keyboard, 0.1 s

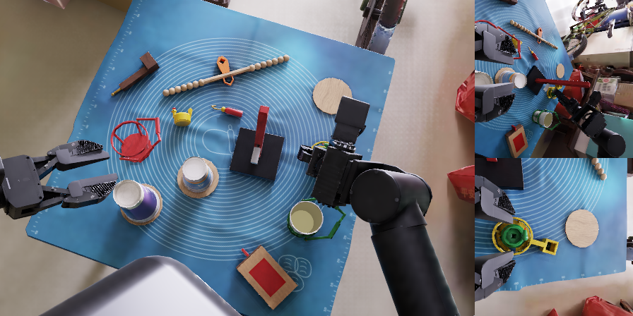R 191 894 258, 14 91 39, 95 -1 -32, 46. L -223 707 186, 79 50 36, 42 0 -91, 31. Camera 941, 0 96 28, 100 0 0

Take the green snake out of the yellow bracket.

R> f3 w1 L> x1
